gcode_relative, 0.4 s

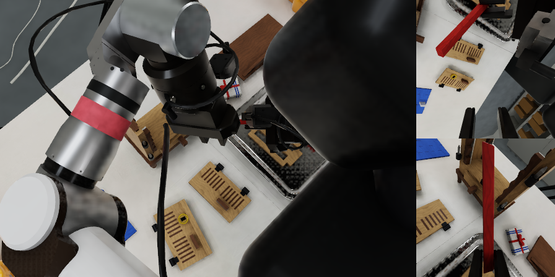R 258 -120 138, 70 35 -63, 66 -65 37, 10. L 260 -8 271, -35 -15 -93, -81 -46 38, 24. Camera 106 162 884, 24 -24 -94, -71 -71 0

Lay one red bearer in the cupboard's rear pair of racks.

T1 G91 G1 X0.8 Y32.3 Z38.0 A-12.2 B-22.1 C19.7 S0.0
T2 G91 G1 X-0.2 Y-10.1 Z1.0 A0.4 B0.4 C-2.0 S23.9
